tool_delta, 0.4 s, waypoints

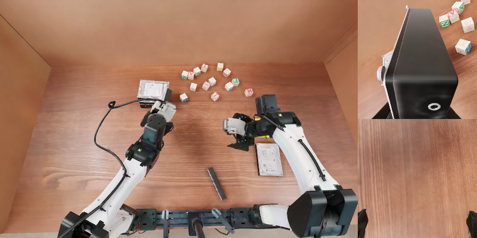R 206 729 237, -50 86 12, 10 -8 99, 91. L -79 677 318, 3 46 89, 84 47 -27, 26. Camera 881, 0 92 38, 100 0 0

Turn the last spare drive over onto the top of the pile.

R499500500500500500501 L540465510512502585474
